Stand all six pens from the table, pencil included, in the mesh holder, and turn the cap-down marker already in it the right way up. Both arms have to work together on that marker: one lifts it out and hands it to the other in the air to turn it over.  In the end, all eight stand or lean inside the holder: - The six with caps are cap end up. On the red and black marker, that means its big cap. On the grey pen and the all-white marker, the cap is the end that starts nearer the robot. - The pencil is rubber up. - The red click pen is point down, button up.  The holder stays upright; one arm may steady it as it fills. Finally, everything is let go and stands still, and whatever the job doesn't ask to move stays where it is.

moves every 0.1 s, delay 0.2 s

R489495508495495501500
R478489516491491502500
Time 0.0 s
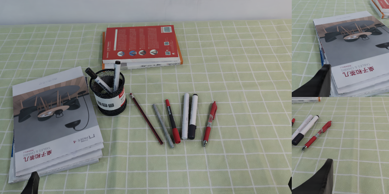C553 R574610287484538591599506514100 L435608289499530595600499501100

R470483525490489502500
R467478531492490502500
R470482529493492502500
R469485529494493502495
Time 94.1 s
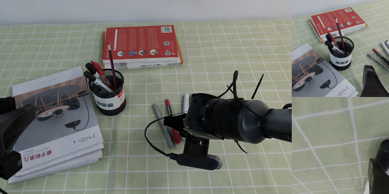C553 R527635328508589545402499519018 L459565296537543582591499460026

R502512496
R502510496
R501507496
R501506496
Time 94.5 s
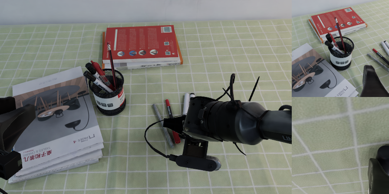C553 R527637328508589545402499519018 L459565296537543582591499460026

R501506496
R501506496
R501506496
R501506496
R501506496
R502505496
R502505497
R502505497
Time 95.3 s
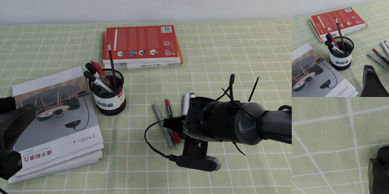C553 R527637328508589545402499519018 L459565296537543582591499460026

R502504497
R502504497
R502504497
R501504498
R501504498
R501503498
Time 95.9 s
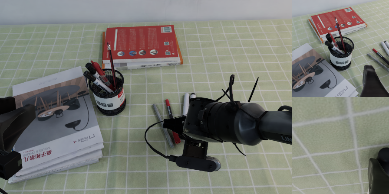C553 R527637328508589545402499519018 L459565296537543582591499460026

hold
hold
hold
hold
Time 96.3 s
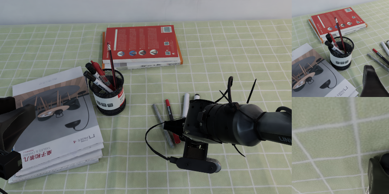C553 R527639327508589544402500519018 L459565296537543582591499460026

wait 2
R499499500500500501495
R499499500500500501495
R500499500500500500493
R500499500500500500495
R500499500500500500495
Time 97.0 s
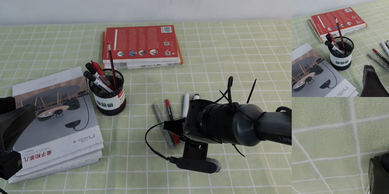C553 R527639327508589544402500519017 L459565296537543582591499460026

R500486500501500500506
R500473500
R499467500500507506500
R496463503500513511500
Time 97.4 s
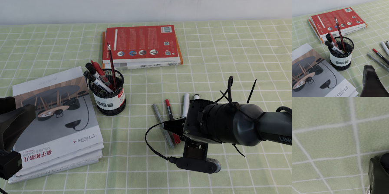C553 R528638326509590543402500520017 L459565296537543582591499460026

R490463507500517516500
R489463510501519518500
R487464512501520519500
R485464512501520519500
